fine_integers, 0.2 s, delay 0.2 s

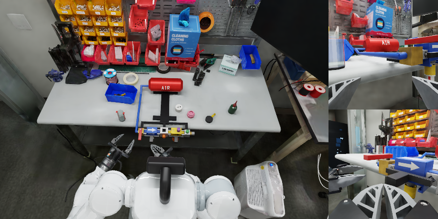R 309 83 21, 69 72 1, 72 -69 0, 0. L 367 234 -8, 86 -50 14, -50 -87 -4, 70. Camera -143 2 1061, 56 2 -83, 5 -100 1
30880,8311,2144,-17388,-7438,-17484,0,36728,23359,-795,17803,-5193,20655,6981

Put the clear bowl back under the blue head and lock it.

30882,8290,2161,-17366,-7425,-17496,0,39600,27248,1726,19182,-3885,20935,6982
